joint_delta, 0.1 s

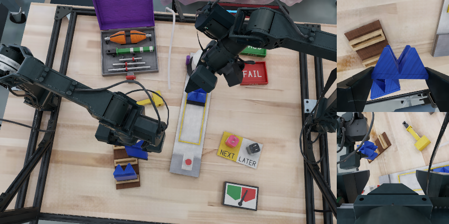R joints -15 103 100 -59 -29 -162, 31 -19 240, -37 53 -77, 79 -26 -56, 79. L joints -18 100 79 -60 10 -100, -141 131 120, -22 -10 -97, -13 -98 13, 64. Camera -258 27 964, 26 2 -97, 8 -100 0

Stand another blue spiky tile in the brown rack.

R500500500500500500501 L443540538446445367489
